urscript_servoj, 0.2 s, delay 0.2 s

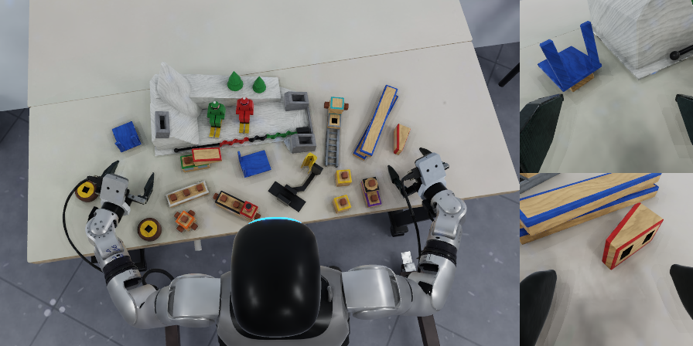R joints -6 -42 -20 21 21 3 48, 303 -321 29, 85 32 -41, 40 -91 11, 82. L joints -4 45 25 22 -23 -3 -48, 302 313 36, 91 -31 -29, -35 -93 -12, 82. Camera -32 36 1013, 31 -1 -95, -4 -100 0
servoj([-0.1019, -0.7372, -0.3531, 0.3579, 0.3582, 0.0544, 0.8378]) # right
rq_move(0) # right
servoj([-0.0781, 0.7842, 0.4360, 0.3860, -0.4033, -0.0583, -0.8343]) # left
rq_move(0) # left

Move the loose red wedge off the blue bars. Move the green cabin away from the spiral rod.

servoj([-0.2012, -0.7587, -0.3800, -0.0126, 0.4803, 0.7622, 0.4619]) # right
servoj([-0.1709, 1.0617, 0.2603, 0.1055, -0.4008, 0.3112, -0.9614]) # left
